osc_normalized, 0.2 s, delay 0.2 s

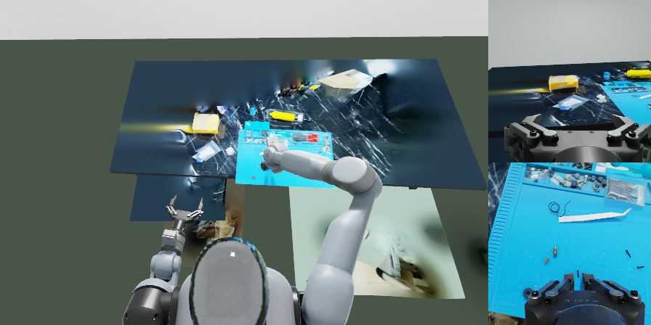R 602 -129 16, 27 4 -96, 13 -99 0, 13. L 424 207 130, 95 -15 -26, -16 -99 -2, 103. Camera -26 -32 1286, 46 1 -89, 0 -100 -1

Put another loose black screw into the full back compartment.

[0.004, 0.000, -0.010, 0.003, 0.002, -0.010, 0.97, 0.000, 0.000, 0.000, 0.000, 0.000, 0.000, -1.00]
